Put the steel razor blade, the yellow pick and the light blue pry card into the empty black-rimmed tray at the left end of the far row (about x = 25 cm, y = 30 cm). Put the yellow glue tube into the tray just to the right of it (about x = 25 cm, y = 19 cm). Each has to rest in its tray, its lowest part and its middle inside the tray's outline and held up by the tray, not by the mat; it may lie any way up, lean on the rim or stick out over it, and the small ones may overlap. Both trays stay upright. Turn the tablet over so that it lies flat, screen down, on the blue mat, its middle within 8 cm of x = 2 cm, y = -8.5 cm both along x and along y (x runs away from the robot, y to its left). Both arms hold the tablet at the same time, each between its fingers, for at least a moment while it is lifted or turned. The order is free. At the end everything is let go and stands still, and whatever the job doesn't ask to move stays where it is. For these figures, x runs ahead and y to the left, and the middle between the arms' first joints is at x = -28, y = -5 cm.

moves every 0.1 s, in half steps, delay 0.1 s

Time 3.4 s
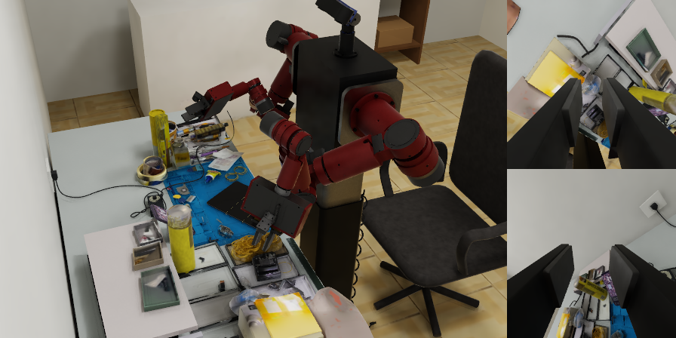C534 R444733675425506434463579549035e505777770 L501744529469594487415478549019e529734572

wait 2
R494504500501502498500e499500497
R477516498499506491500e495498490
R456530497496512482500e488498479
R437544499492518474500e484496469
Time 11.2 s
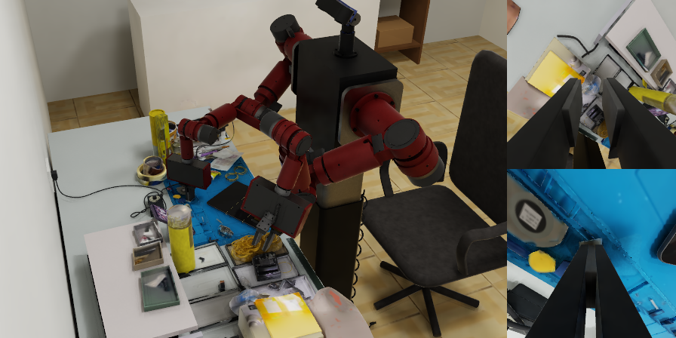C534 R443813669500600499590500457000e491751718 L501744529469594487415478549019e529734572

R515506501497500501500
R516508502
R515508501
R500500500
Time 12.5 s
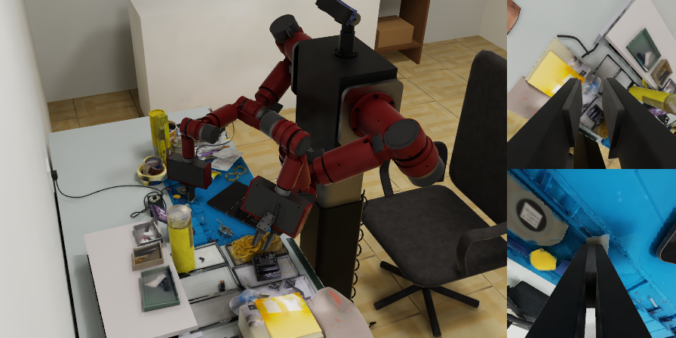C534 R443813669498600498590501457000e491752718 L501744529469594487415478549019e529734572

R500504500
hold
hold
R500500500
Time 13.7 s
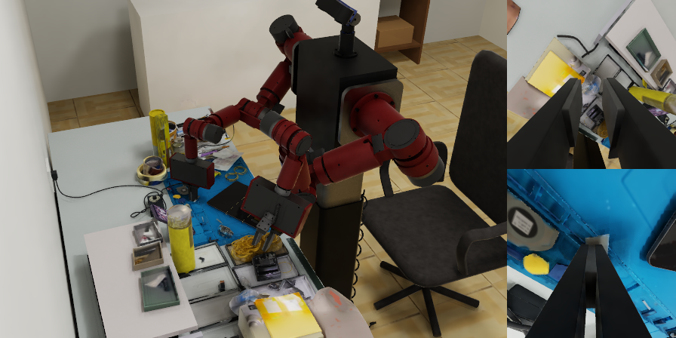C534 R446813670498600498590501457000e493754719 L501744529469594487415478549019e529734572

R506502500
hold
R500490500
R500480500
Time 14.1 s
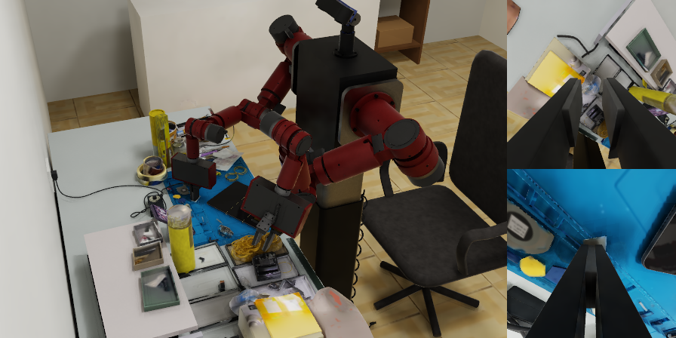C534 R447813670498600498590501457000e493755719 L501744529469594487415478549019e529734572

R501468498500500500534
R501460498500500500534e483490507
R499476497497500501520e485494507
R492494504
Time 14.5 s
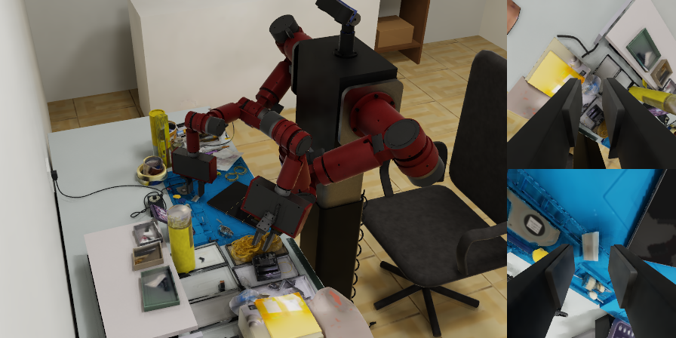C534 R448807669498600498590501457034e492754719 L501744529469594487415478549019e529734572

hold
hold
hold
R503514503503500499500e502502501
R509540510504498495500e507510505
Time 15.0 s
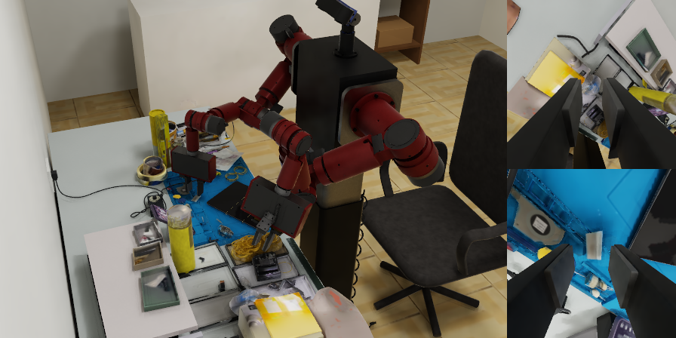C534 R447808670498600498590501457034e492754720 L501744529469594487415478549019e529734572

R512546513e511514506
R507522509e507508505
R503504503
hold
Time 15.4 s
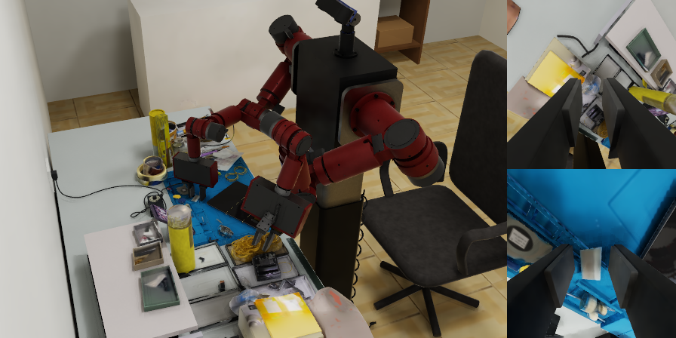C534 R449813672500600499591500458034e493756721 L501744529469594487415478549019e529734572

hold
hold
R500502500
hold
R500502500
hold
R500504500
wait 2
R500502500
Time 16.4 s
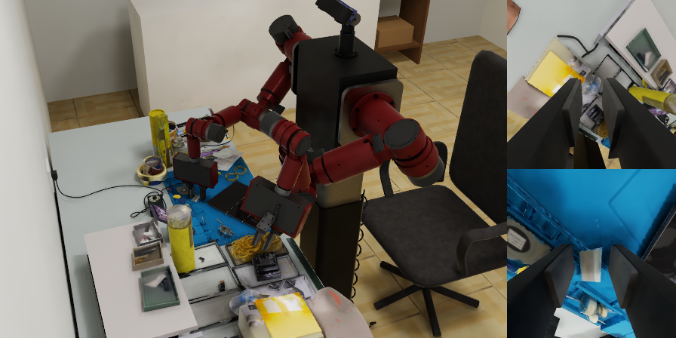C534 R449814671500600499591500458034e493756721 L501744529469594487415478549019e529734572

R500504500
R500504500e492496506
Re489496507
R497502503
R500500500
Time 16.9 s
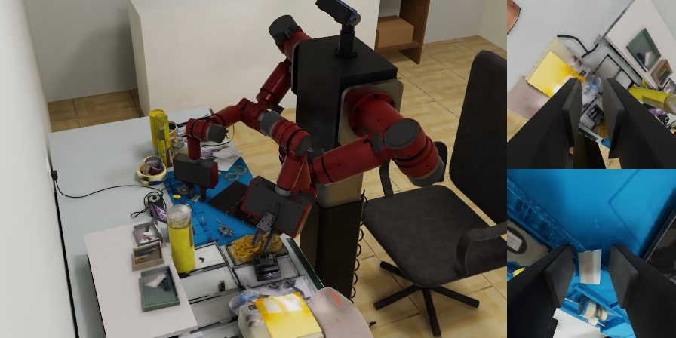C534 R449815671500600499591500458034e492756722 L501744529469594487415478549019e529734572

hold
hold
hold
R500502500
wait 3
R500498500
R502496501
hold
hold
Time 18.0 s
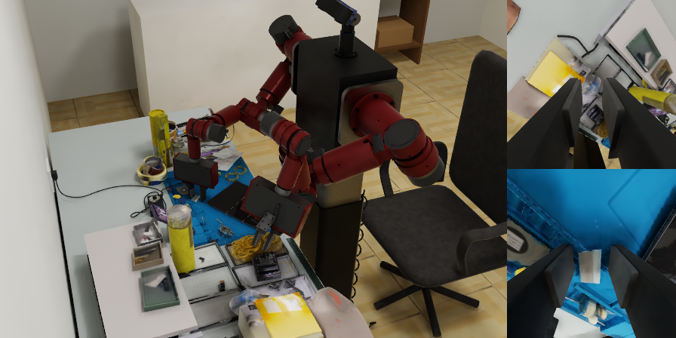C534 R449814671500600499591500458034e492756722 L501744529469594487415478549019e529734572

hold
R500500500
R500502500
R500502500500500500495
R500500500500500500495
R500500500500500500495
R500500500500500500495
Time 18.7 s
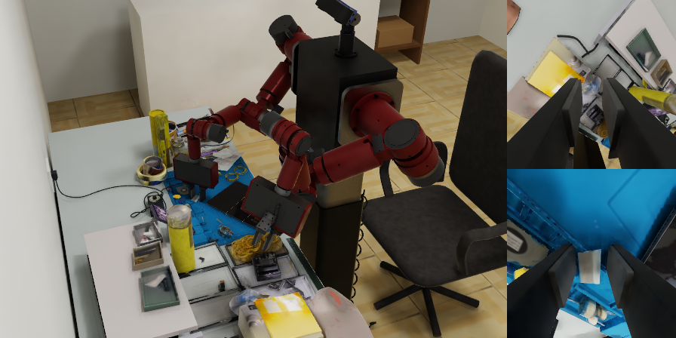C534 R449815672500600499591500458028e492756722 L501744529469594487415478549019e529734572

R500500500500500500495
R500500500500500500495
R500500500500500500495
R500500500500500500495
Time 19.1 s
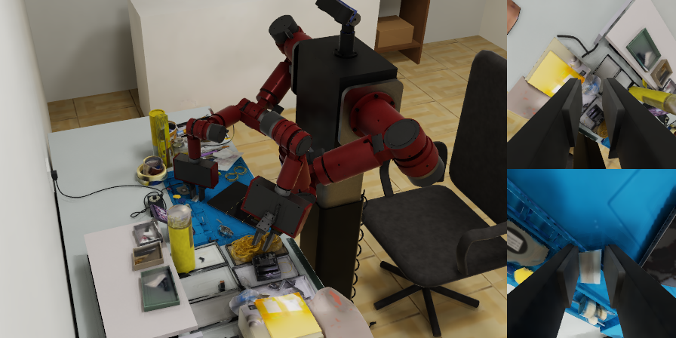C534 R449815672500600499591500458023e492756722 L501744529469594487415478549019e529734572

R500500500500500500495
R500500500500500500495
R500500500500500500495
R500500500500500500495
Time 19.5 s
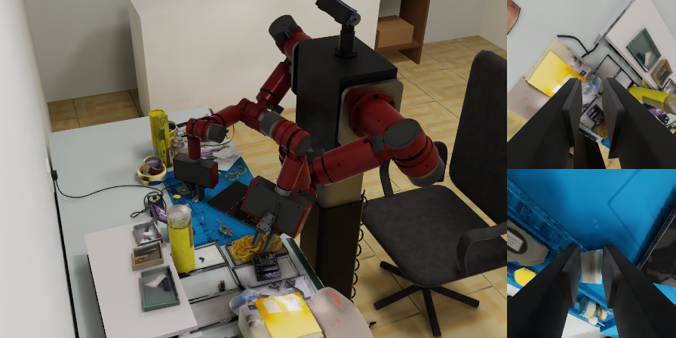C534 R449815672500600499591500458019e492756722 L501744529469594487415478549019e529734572

R500500500500500500509
hold
hold
hold
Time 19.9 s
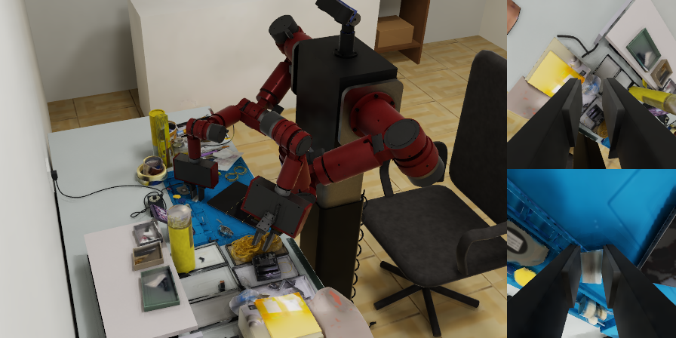C534 R449815672500600499591500458019e492756722 L501744529469594487415478549019e529734572

hold
R500496500500500500507
R500492500
R498474499
R498458499
R499464497
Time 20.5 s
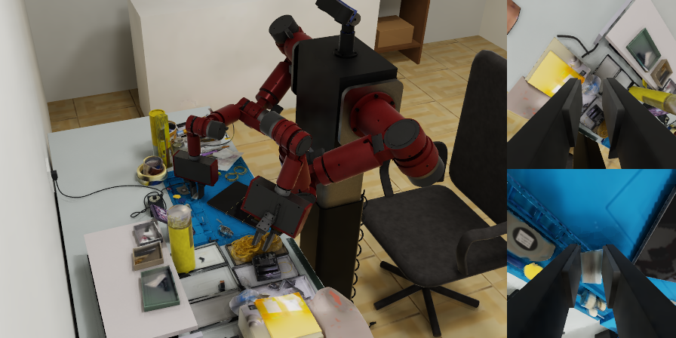C534 R449811672500600500591500458019e491755722 L501744529469594487415478549019e529734572

R499474497
R501486498
R501496498
hold
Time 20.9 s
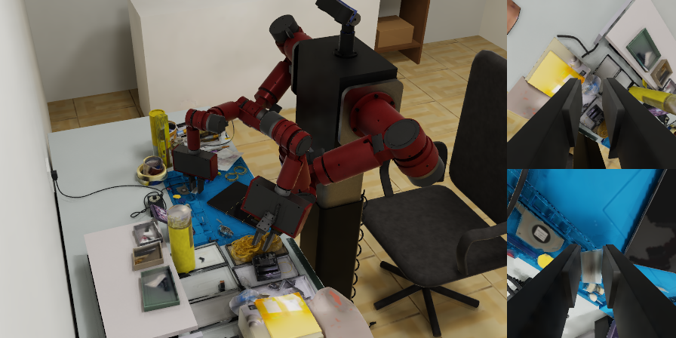C534 R449806672500600499591500458019e490754722 L501744529469594487415478549019e529734572

hold
R505500487494494500500e501504504
R518500455477478498500e503514514
R538494422459458496500e506524524
R562480399444446497500e509532533
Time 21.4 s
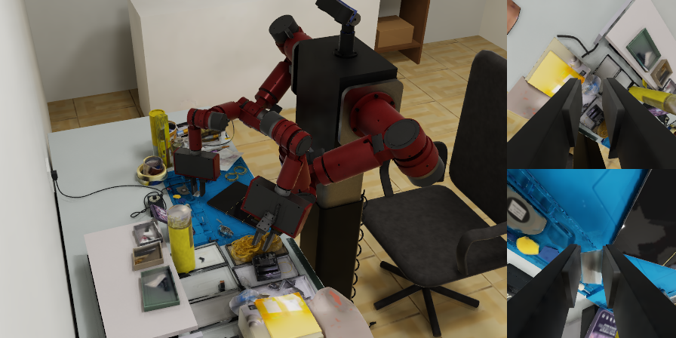C534 R452805664502599486595494471019e491756724 L501744529469594487415478549019e529734572

R581460393436442500500e513538541
R593444406435442504500e514538543
R597436426440448506500e515534541
R583444453454462505500e514526533
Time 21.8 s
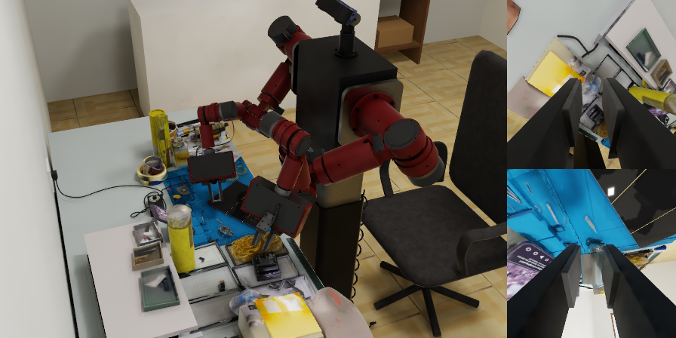C534 R471794641517581444598493520019e493763731 L501744529469594487415478549019e529734572

R550464478471478503500e510516520
R518488496491492501500e504506508
hold
hold
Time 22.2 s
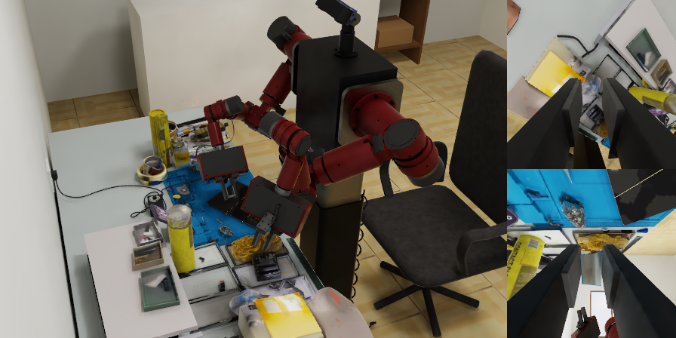C534 R480788636524571434594500534019e495766735 L501744529469594487415478549019e529735572

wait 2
L495504502500502500500e502504501
L477512511497508501500e505514504
L457524525497518503500e511528510
L442538543498526506500e516540514
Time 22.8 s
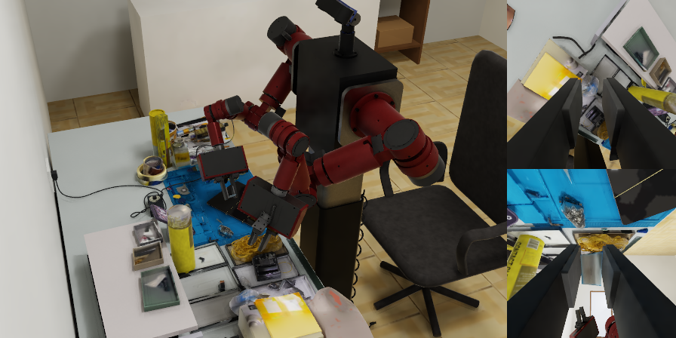C534 R480788636524571434594500534019e495766735 L497745531467593487418478553019e530737573

L430552566502532507500e523550519
L426564595508538507500e529554525
L430574626514540507500e534558529
L441578653521542507500e540560531
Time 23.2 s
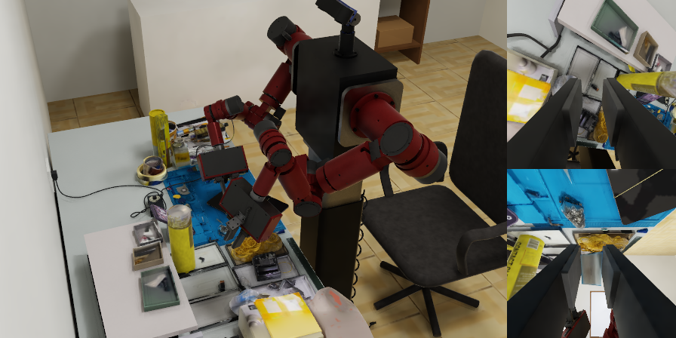C534 R480788636524571434594500534019e495766735 L481757548458591501437470572019e535747577

L462578678528544504500e544558533
L486574693533542501500e545554533
L509560694537538498500e547548534
L529548687541532493500e545542533
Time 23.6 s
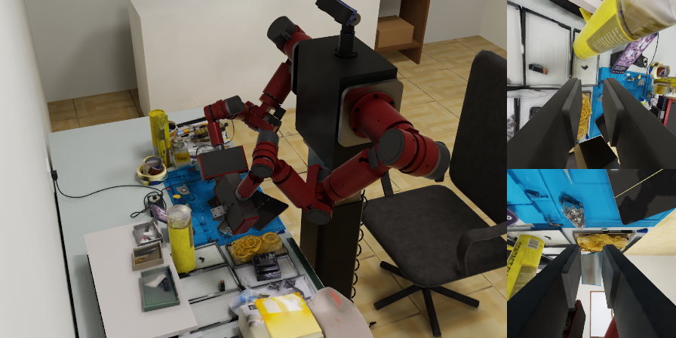C534 R480788636524571434594500534019e495766735 L474773593462584539466448578019e545760584

L542532668539528493500e540534529
L546520638532522492500e536528524
L540508601524516494500e526518518
L524504557515510495500e515508512
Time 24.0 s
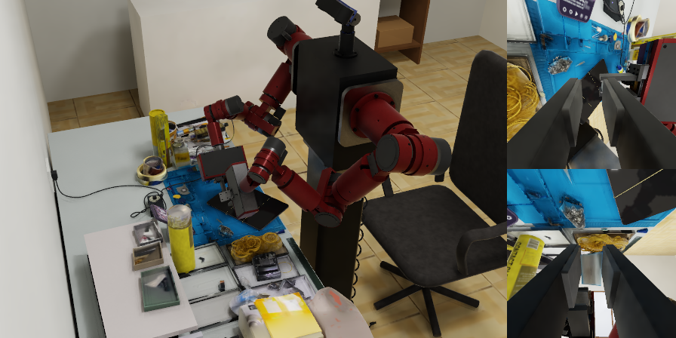C534 R480788636524571434594500534019e495766735 L482777624474572564476431568019e552766589

L510502520505504498500e505502504
hold
hold
hold
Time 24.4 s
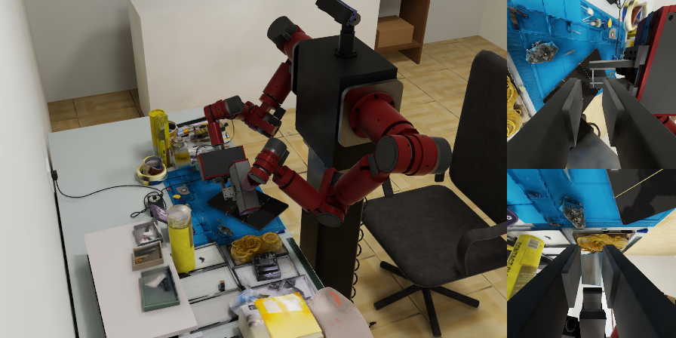C534 R480788636524571434594500534019e495766735 L483777627476571567476429567019e554767591

hold
L493516513e505502504
L483544536e514508509
L485548541e516508510
L497524520e509504505
L501504504
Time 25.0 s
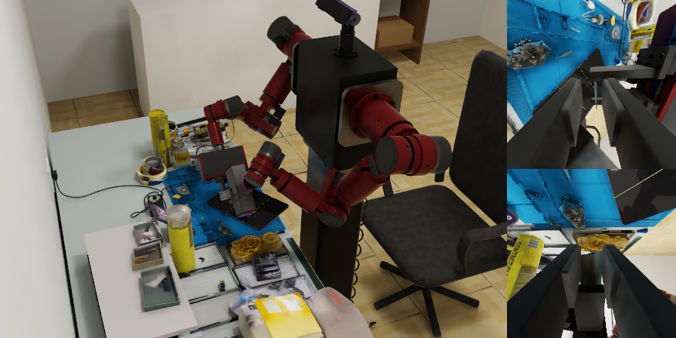C534 R480788636524571434594500534019e495766735 L481784633476571566476429567019e555768592

hold
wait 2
L500500500500500500495
L500500500500500500495
L500500500500500500494
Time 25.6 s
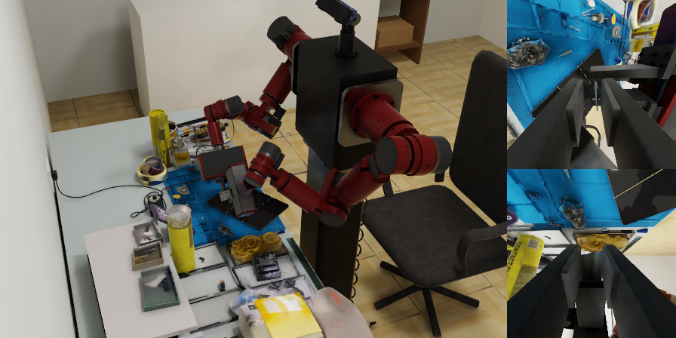C534 R480788636524571434594500534019e495766735 L481784633476571567476429567016e556768592

L500500500500500500494
L500500500500500500495
L500500500500500500495
L500500500500500500495
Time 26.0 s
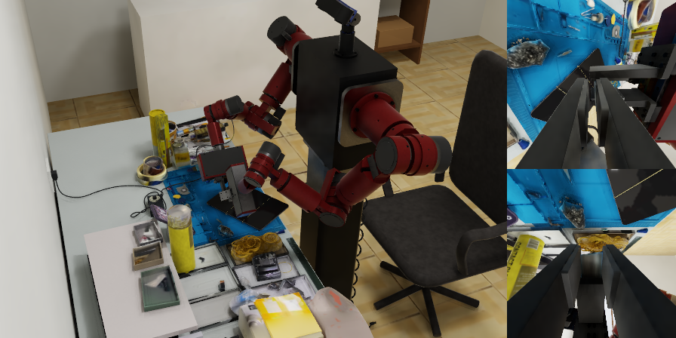C534 R480788636524571434594500534019e495766735 L481784633476571567476429566006e556768592

hold
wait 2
L500502500500500500507
L500500500
L501500498
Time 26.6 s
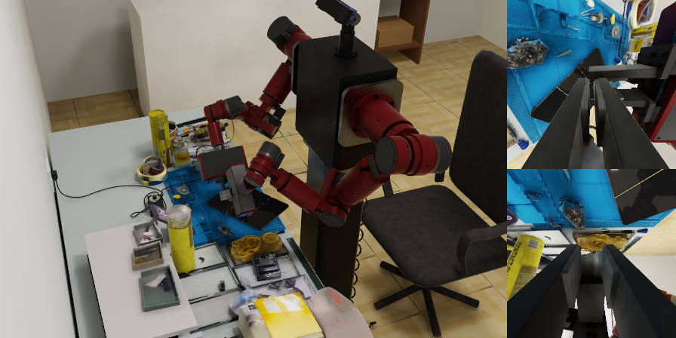C534 R480788636524571434594500534019e495766735 L481784633476571567476429566004e556768592

hold
hold
R500500500500500500517
R500500500500500500517
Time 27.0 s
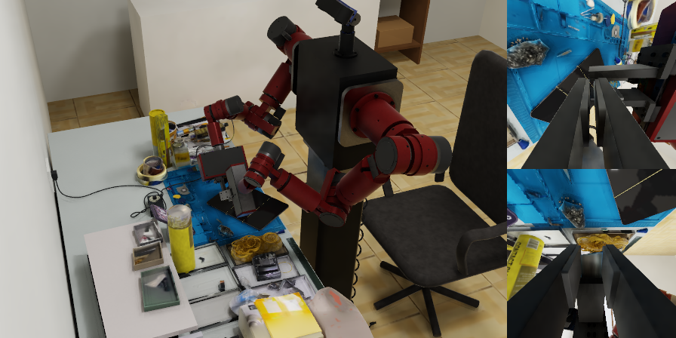C534 R480788636524571434594500534031e495766735 L481784633476571567476429567004e556768592

R500500500500500500505
hold
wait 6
L496510471490500503500e497502490
L483530388469500510500e492504463
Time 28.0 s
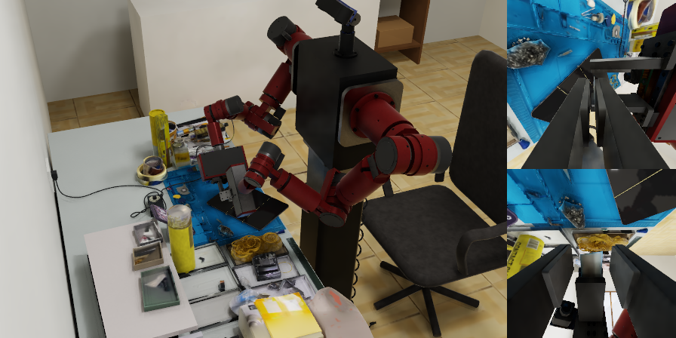C534 R480788636524571434594500534036e495766735 L481785632476572566477430568004e555768590

L476540294448498515500e484502431
L483524233436496513500e481498410
L498498221435496509500e479490405
L511478262447494505500e482486419
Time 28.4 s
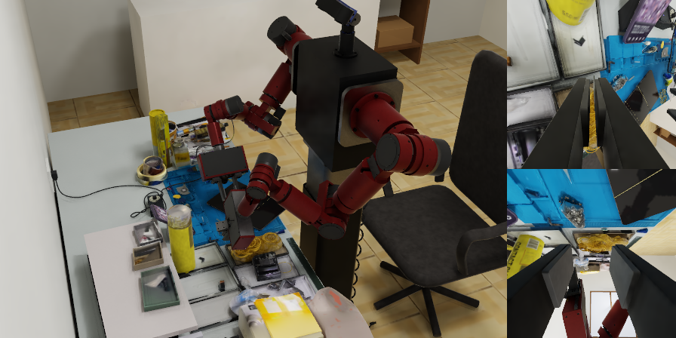C534 R480788636524571434594500534036e495766735 L478791585469589532482461590004e552768578

L513476352468494501500e491490448
L504488446489498502500e497496480
L501496490
hold
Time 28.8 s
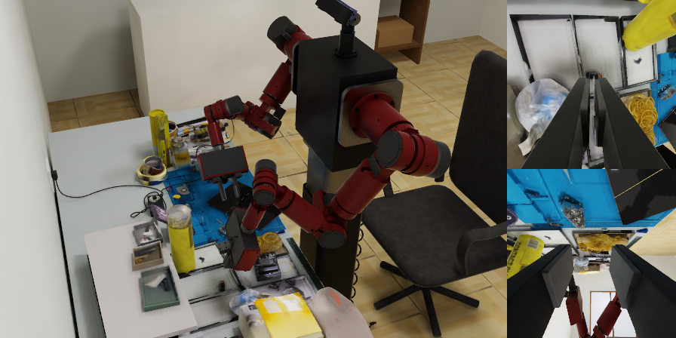C534 R480788636524571434594500534036e495766735 L480788559466593513480479596004e550766567

hold
hold
L494500498496498499500e500500494
L481500489490498503500e500498477
L467500480483498507500e504498455
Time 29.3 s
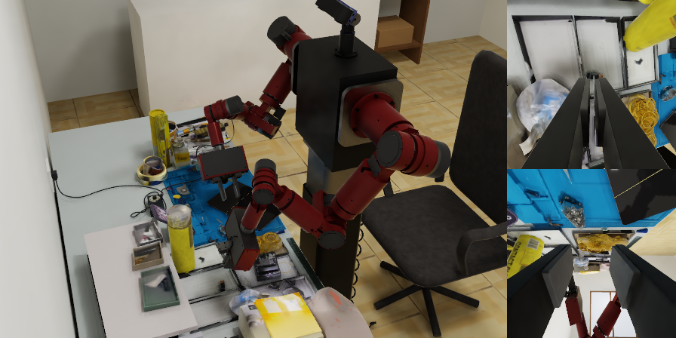C534 R480788636524571434594500534036e495766735 L478787558466593511479481596004e550766565

L461504473475498506500e504494436
L460514471470500506500e505488421
L468528471470500506500e510484414
L480544467471500503500e512478413
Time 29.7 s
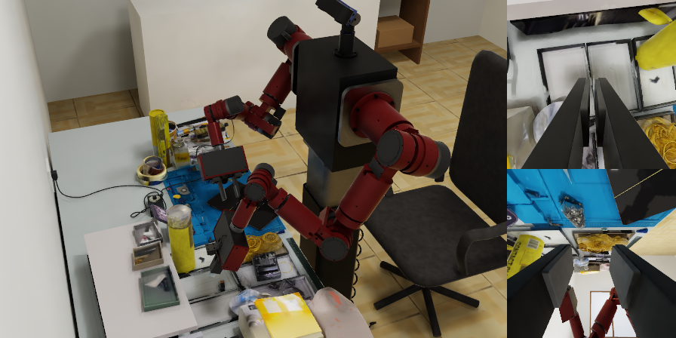C534 R480788636524571434594500534036e495766735 L469790553460591491479500598004e552763550

L493556466475500499500e514474418
L506562464477500498500e516472427
L518564462480500495500e516474438
L521552465487500495500e512480455
